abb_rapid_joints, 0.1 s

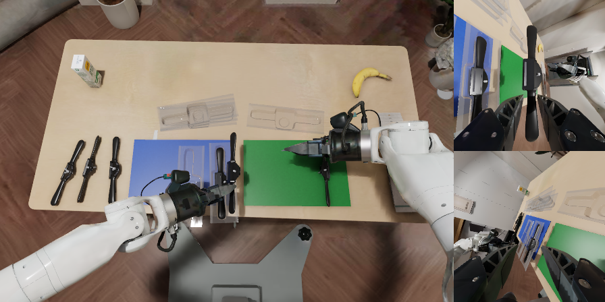R joints -11 -55 -24 -42 104 41 68, 520 -111 154, 3 92 -39, 39 -37 -84, 42. L joints 32 -24 1 -110 -136 12 -1, 411 45 135, 41 -80 -43, -1 -47 88, 24. Camera 293 32 854, 29 3 -96, 7 -100 -1
T_ROB_R: MoveAbsJ [-11.3,-54.8,-24.3,-42.0,104.1,41.0,67.9], vmax, fine, tool0;
T_ROB_R: g_MoveTo 41.8;
T_ROB_L: MoveAbsJ [32.3,-24.2,0.9,-109.9,-136.3,12.0,-1.3], vmax, fine, tool0;
T_ROB_L: g_MoveTo 23.6;

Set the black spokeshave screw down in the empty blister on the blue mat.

T_ROB_R: MoveAbsJ [-8.2,-56.8,-26.9,-40.6,97.9,38.5,68.5], vmax, fine, tool0;
T_ROB_R: g_MoveTo 42.0;
T_ROB_L: MoveAbsJ [30.8,-21.4,-0.8,-113.1,-135.7,14.4,8.4], vmax, fine, tool0;
T_ROB_L: g_MoveTo 0.0;
